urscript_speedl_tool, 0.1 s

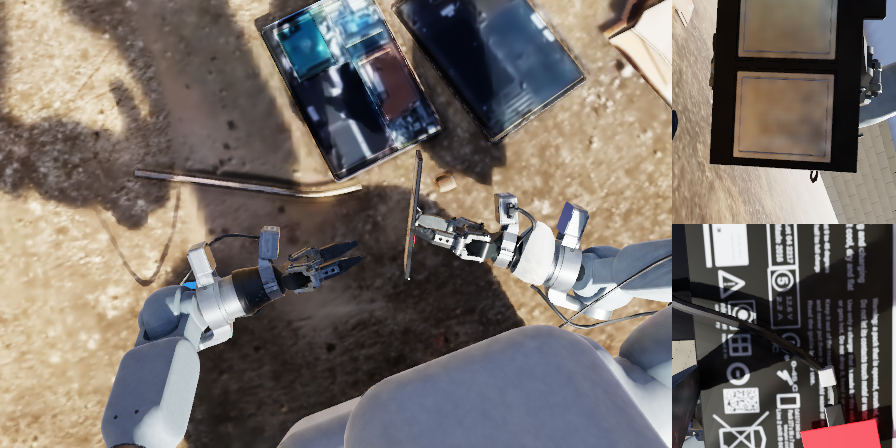R 115 1225 199, -96 -5 26, 6 93 38, 85. L 35 1227 160, 94 -10 33, 2 -94 -34, 101. Camera 1452, 0 99 16, 100 0 0

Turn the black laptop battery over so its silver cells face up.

speedl(in_tool([-0.008, -0.024, 0.014, 0.16, 0.11, 0.13]), a=5) # right
rq_move(89) # right
speedl(in_tool([-0.017, -0.009, 0.003, 0.00, 0.00, 0.00]), a=5) # left
rq_move(0) # left
